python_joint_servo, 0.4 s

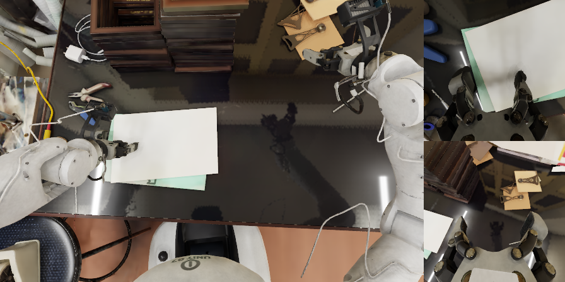R joints -27 -32 69 -99 -21 8 76, 560 -342 230, 78 23 -58, 27 -96 -2, 120. L joints 123 53 -110 -117 -51 14 -18, 421 202 13, 34 -21 -92, -31 -94 10, 85. Camera 252 -47 775, 19 -2 -98, -9 -100 0
right.servo_j([-0.470, -0.559, 1.203, -1.735, -0.372, 0.135, 1.320])
right.gripper.move(0.120)
left.servo_j([2.147, 0.929, -1.928, -2.051, -0.883, 0.236, -0.311])
left.gripper.move(0.085)

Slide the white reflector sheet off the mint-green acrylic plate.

left.servo_j([2.196, 1.002, -2.034, -2.071, -0.976, 0.312, -0.271])
